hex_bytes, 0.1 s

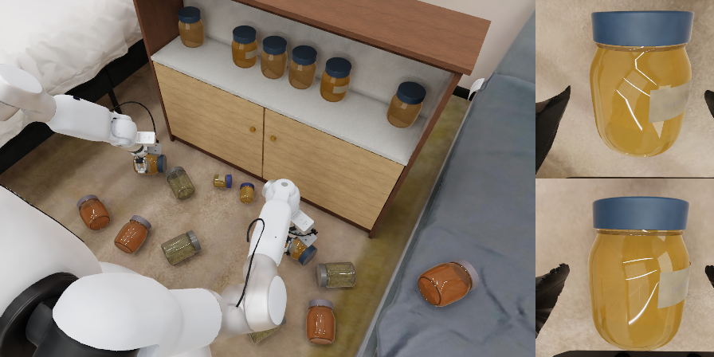R 143 1105 556, 25 97 0, -70 18 -69, 101. L -439 1104 915, 0 94 35, 2 35 -94, 100. Camera 1171, 2 80 61, 100 -3 0

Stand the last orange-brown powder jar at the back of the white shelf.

7F08038518008008000007EF80185A800800800005
